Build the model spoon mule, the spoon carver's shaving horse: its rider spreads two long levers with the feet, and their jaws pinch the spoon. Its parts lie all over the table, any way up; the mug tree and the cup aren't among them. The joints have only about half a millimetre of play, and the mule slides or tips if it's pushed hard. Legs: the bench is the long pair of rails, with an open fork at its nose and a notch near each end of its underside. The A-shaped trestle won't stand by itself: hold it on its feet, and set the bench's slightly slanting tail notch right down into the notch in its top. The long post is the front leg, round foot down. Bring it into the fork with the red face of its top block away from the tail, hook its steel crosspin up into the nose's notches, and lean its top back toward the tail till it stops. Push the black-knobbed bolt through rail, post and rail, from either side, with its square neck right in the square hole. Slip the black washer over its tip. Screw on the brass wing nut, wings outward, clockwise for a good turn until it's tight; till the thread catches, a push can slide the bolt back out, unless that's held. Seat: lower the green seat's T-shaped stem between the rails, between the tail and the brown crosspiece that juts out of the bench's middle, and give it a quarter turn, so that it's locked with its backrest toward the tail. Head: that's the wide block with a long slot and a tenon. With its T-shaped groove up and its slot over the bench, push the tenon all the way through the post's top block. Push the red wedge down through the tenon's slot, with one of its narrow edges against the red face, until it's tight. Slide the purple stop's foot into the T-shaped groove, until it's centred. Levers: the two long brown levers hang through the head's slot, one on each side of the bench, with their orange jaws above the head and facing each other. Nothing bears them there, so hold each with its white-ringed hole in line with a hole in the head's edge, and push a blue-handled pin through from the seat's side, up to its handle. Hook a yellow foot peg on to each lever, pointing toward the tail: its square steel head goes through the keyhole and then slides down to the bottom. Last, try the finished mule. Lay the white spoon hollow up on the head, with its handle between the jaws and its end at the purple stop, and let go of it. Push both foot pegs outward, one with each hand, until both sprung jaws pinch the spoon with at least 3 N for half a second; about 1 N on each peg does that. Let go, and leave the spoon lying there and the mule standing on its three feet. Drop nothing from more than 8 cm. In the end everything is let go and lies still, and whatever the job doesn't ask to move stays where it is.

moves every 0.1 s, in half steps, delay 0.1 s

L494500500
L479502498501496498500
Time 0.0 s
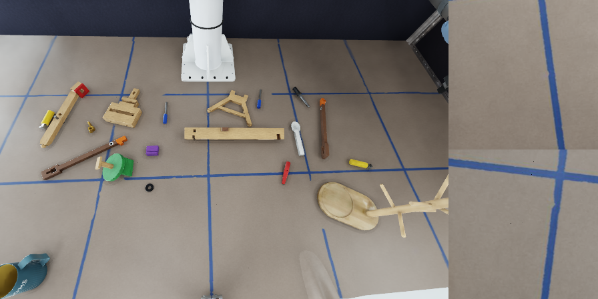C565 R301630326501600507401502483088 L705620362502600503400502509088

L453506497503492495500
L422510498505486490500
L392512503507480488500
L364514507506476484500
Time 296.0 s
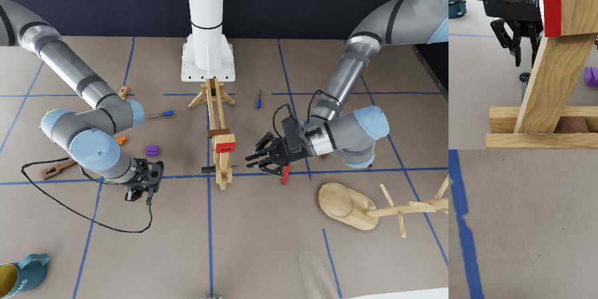C565 R442668290500600501488501401030 L527632300421560490488500599020

hold
hold
hold
hold
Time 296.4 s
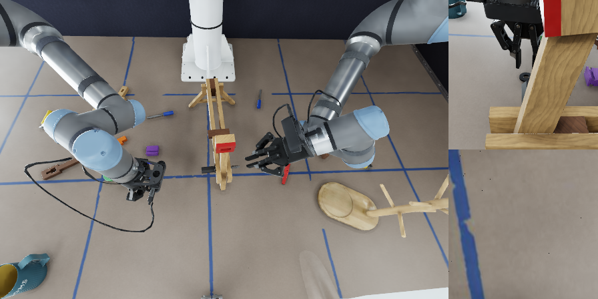C565 R443668290500600501488501401030 L527632300421560490488500599020

hold
R498504501500500500515 L500500500500500500526
R498510501500500500515 L500500500500500500526
R498520499500500500515 L500500500500500500526
R496528499500500500515 L500500500500500500526
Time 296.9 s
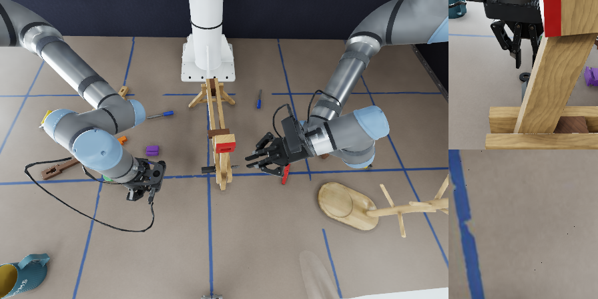C565 R444668290500600501488501401037 L527632300421560490488500599024

R498534499 L500500500500500500518
R500534500
R500528500
R500522500
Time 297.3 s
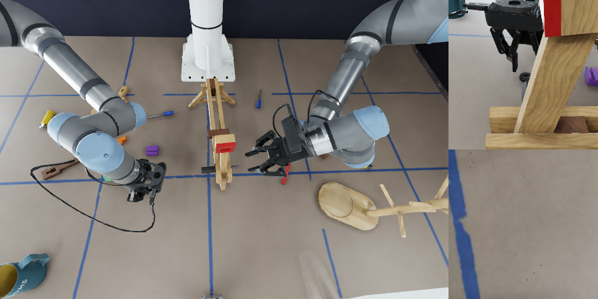C565 R443672290500600501488501401045 L527632300421560490488500599046

R500516500
R500512500
R500510500
R500510500
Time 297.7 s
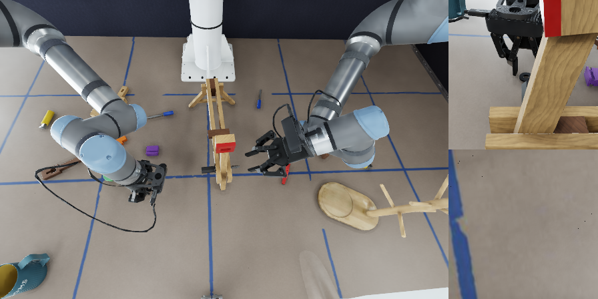C565 R443674290500600501488501401045 L527632300421560490488500599046

R500508500
R500506500
R500504500500500500460
R500502500500500500460
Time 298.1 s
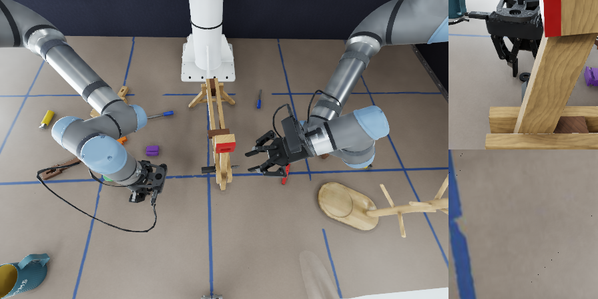C565 R443675290500600501488501401045 L527632300421560490488500599046

R500500500500500500460
hold
R500500500500500500470
R500500500500500500471
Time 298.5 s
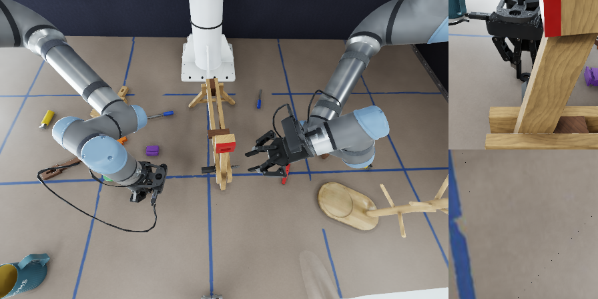C565 R443675290500600501488501401029 L527632300421560490488500599046

R500500500500500500471
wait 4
R500494500
R500486500
R500480500
R498476499
R496474499
